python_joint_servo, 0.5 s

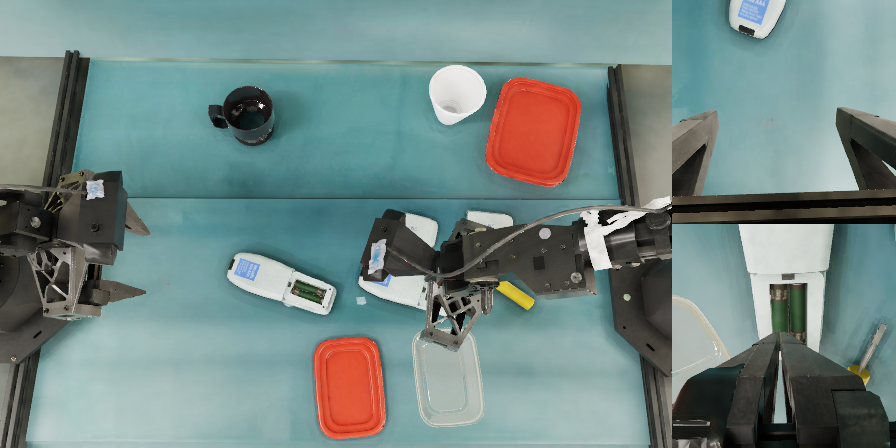R joints 1 6 31 -1 53 20, -5 -137 52, 0 0 -100, 95 -32 0, 0. L joints 2 -44 56 0 50 0, 10 240 157, 2 -46 -89, -100 -4 0, 66. Camera -144 7 835, 29 1 -96, 2 -100 0
right.servo_j([0.023, 0.112, 0.535, -0.009, 0.925, 0.344])
right.gripper.move(0.000)
left.servo_j([0.031, -0.765, 0.985, 0.008, 0.869, -0.008])
left.gripper.move(0.066)

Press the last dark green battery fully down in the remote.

right.servo_j([0.024, 0.110, 0.579, -0.001, 0.883, 0.334])
left.gripper.move(0.067)
